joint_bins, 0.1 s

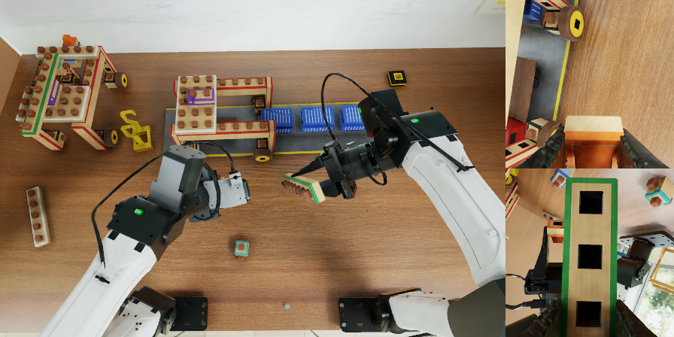R joints 11 90 73 -70 -58 66, 248 -52 225, -13 84 -53, -83 -39 -40, 31. L joints -23 64 47 -39 6 57, 261 119 161, 48 -32 -82, -88 -21 -43, 30. Camera 60 36 785, 36 1 -93, 0 -100 -1

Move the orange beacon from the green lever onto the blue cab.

128 128 128 128 128 128 0 133 143 139 115 120 140 0
